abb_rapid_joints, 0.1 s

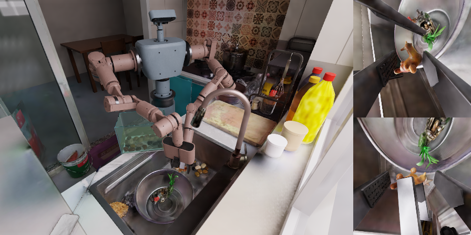R joints -23 96 72 -28 21 96 67, 569 -162 -20, -5 11 -99, -80 -60 -2, 80. L joints 6 107 42 -64 -25 30 -27, 559 -152 -26, 60 -52 -61, -61 20 -77, 45. Camera 1101 -463 706, -73 38 -56, 46 89 0
T_ROB_R: MoveAbsJ [-22.5,95.7,72.0,-27.6,21.3,95.9,67.2], vmax, fine, tool0;
T_ROB_R: g_MoveTo 80.4;
T_ROB_L: MoveAbsJ [6.4,107.5,41.8,-64.1,-24.7,29.9,-27.1], vmax, fine, tool0;
T_ROB_L: g_MoveTo 44.6;

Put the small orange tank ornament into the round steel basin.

T_ROB_R: MoveAbsJ [-23.2,95.4,71.7,-29.0,21.6,96.1,67.3], vmax, fine, tool0;
T_ROB_R: g_MoveTo 81.3;
T_ROB_L: g_MoveTo 39.4;
